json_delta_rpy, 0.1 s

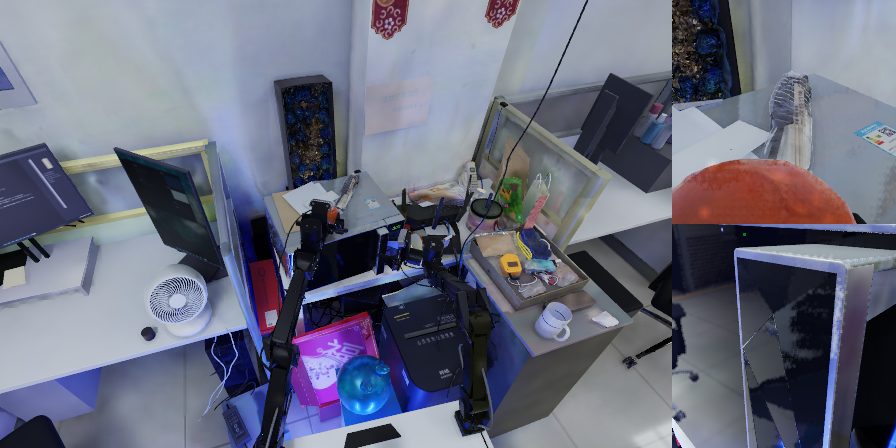R 540 -166 194, 52 85 0, 85 -52 -1, 64. L 597 20 348, 90 -43 -9, -43 -90 0, 69. Camera -280 175 1167, 70 -15 -70, -20 -98 0

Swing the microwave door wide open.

{"right": {"grip": 0.72}, "left": {"position": {"x": 0.4, "y": -0.4, "z": -0.5}, "rotation": {"roll": 0.1, "pitch": 0.2, "yaw": 0.0}, "grip": 0.32}}
